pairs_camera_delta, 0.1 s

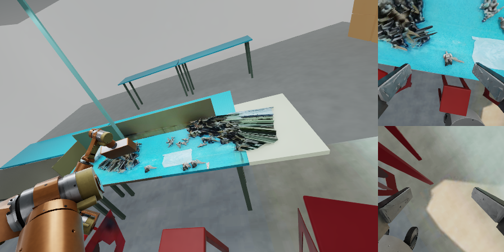R 807 612 350, 55 43 72, 74 16 -66, 84. L -340 174 951, 26 50 83, 94 -31 -11, 84. Base. Head 43 41. Camera 698, -33 -78 -54

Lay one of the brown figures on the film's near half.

R: position x=+0 y=+0 z=+0 | L: position x=+0 y=+0 z=+0 | base forward=+10 left=-2 turn_left=-0.8
